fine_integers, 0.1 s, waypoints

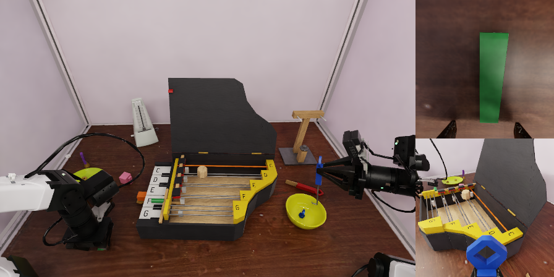R 227 -305 214, 48 85 -23, 87 -49 1, 14. L 135 298 19, -2 0 -100, 1 -100 0, 54. Camera -163 -8 630, 78 -1 -62, -2 -100 -1
22725,-30488,21353,-17869,-10515,-14161,1372,13460,29756,1871,31413,158,-344,5436

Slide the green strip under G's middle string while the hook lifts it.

22297,-30122,22601,-17506,-10504,-14086,0,13794,29510,1238,31385,-92,-42,5458
